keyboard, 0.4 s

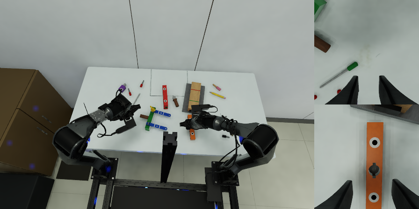R 190 941 402, -3 96 28, 100 1 7, 48. L -174 874 427, -12 97 22, -89 -1 -45, 24. Camera 1016, -1 87 49, 100 1 0

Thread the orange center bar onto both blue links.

R> a2 s1
